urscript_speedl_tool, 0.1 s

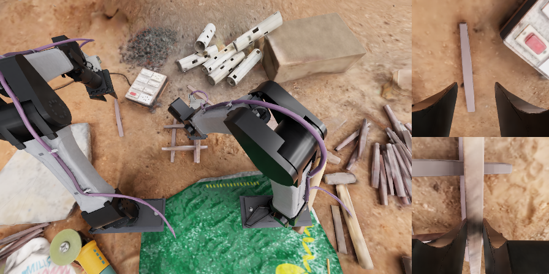R -28 617 246, 1 91 41, 100 -2 2, 19. L -421 563 406, -8 94 34, 96 -3 28, 46. Camera 676, 1 93 36, 100 -1 0

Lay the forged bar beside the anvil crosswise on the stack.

speedl(in_tool([-0.001, 0.001, 0.003, 0.01, -0.02, 0.00]), a=5) # right
rq_move(255) # right
speedl(in_tool([0.000, 0.000, 0.000, -0.01, -0.03, 0.02]), a=5) # left
rq_move(121) # left
